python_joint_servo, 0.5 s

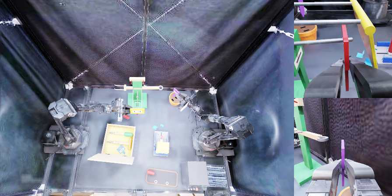R joints -62 -9 69 -17 -59 8, 297 -243 186, 73 68 -5, 68 -73 0, 4. L joints 42 12 49 46 -62 -24, 179 52 151, 2 -99 -11, -100 -3 5, 4. Camera -228 18 1229, 42 -4 -91, 1 -100 5
right.servo_j([-1.074, -0.151, 1.206, -0.289, -1.023, 0.143])
right.gripper.move(0.004)
left.servo_j([0.733, 0.202, 0.853, 0.810, -1.083, -0.423])
left.gripper.move(0.004)

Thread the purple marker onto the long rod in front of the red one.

right.servo_j([-0.883, -0.016, 1.067, -0.728, -1.091, 0.368])
right.gripper.move(0.000)
left.gripper.move(0.000)
